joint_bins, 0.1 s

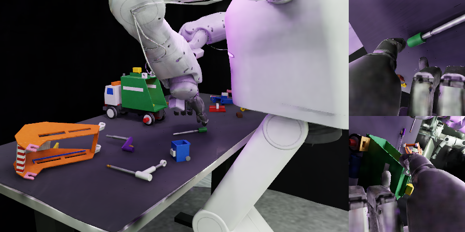R joints 85 -43 -2 70 -53 38 2, 484 -113 183, -49 68 -54, -81 -15 56, 26, tips -39 -78 199, -35 -109 197, -18 -75 99, 1 -78 91, 19 -87 80. L joints 92 -40 -41 111 -101 -8 -15, 279 13 38, -19 -24 -95, 79 -61 0, 36, tips -46 73 198, -43 118 198, -17 75 101, 3 76 93, 21 82 84. Camera -227 922 338, 54 -80 -26, -83 -56 0

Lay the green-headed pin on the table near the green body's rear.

128 128 128 128 128 128 128 75 128 128 128 128 128 128 128 128 128 128 128 128 128 128 128 127 129 128 127 128 127 128 103 128 128 128 128 128 128 128 128 128 128 128 128 128 128 128
